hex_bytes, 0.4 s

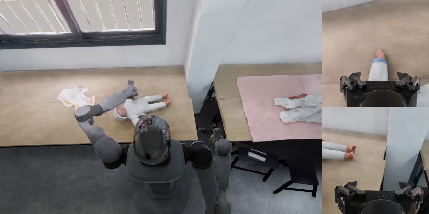R 288 1225 492, -24 57 79, 96 1 28, 102. L -300 1315 805, -20 87 46, 97 22 -1, 92. Camera 1406, -2 89 45, 100 2 0

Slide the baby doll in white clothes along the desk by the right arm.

80080080080080080000080981CA357F780281D3C3
